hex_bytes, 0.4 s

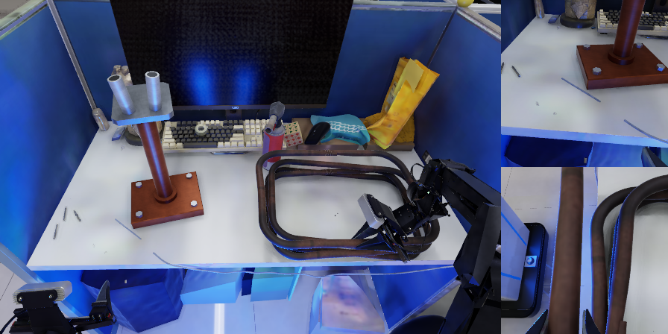R 273 600 348, -74 66 -13, -8 10 99, 19. L -308 581 226, -6 25 97, 100 -5 7, 88. Camera 719, 3 72 70, 100 -4 0

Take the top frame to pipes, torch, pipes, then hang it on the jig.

9FF5E88B3820857886FFF800800800800800800000
